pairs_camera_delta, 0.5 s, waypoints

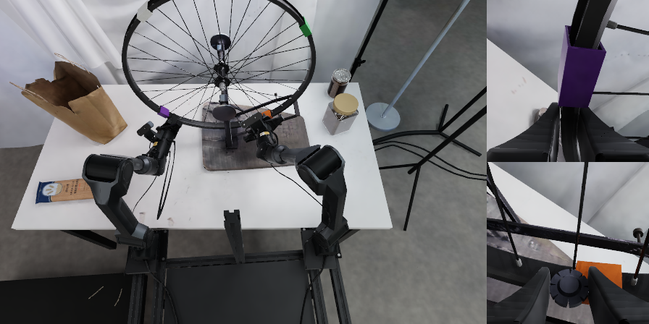R 68 -165 1064, -5 -62 78, 82 -47 -32, 28. L -264 -164 1036, 15 -81 56, 70 -31 -64, 13. Camera 1021, -2 -46 -89

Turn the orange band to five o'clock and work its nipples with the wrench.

R: position x=+6 y=-1 z=-3 rotation rx=-5.4 ry=-3.2 rz=-9.1 grip=-28 | L: position x=+1 y=-3 z=-2 rotation rx=+0.8 ry=-0.4 rz=+0.5 grip=-4
